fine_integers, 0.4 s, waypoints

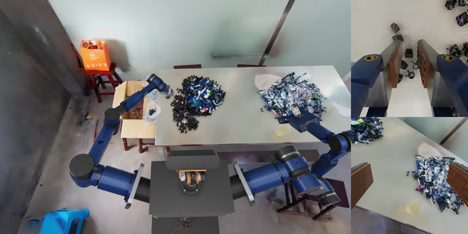R 321 -505 383, 80 -1 -60, 29 -87 40, 75. L 708 100 23, 50 -9 -86, -18 -98 0, 17. Camera -177 42 1191, 50 1 -86, -1 -100 -2
32115,-50496,38319,25379,6647,12582,7529,70821,9968,2312,29813,-2669,8040,1699

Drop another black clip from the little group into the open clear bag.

32107,-50466,38314,25364,6634,12600,7529,70834,10030,2140,29828,-2691,7957,2092
